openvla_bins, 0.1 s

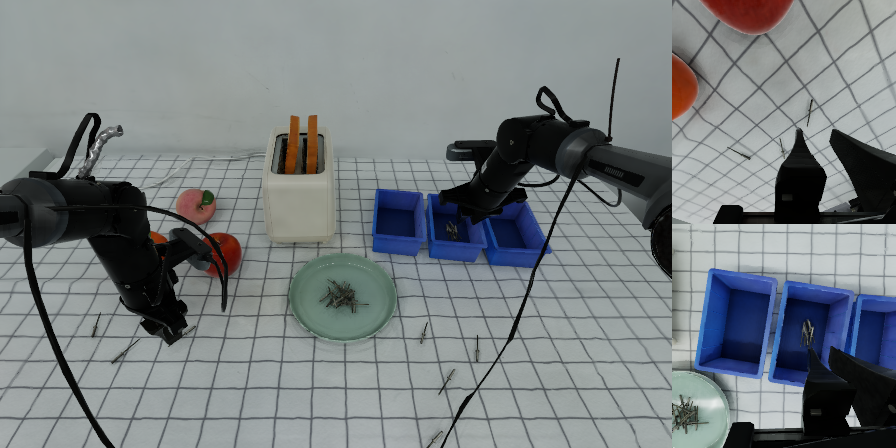R 245 -15 671, -4 46 89, 100 -3 6, 19. L -249 149 523, -2 77 64, 76 43 -49, 38. Camera 513, 2 -74 -67

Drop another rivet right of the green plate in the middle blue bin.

126 140 111 120 133 133 96 128 128 128 128 128 128 96
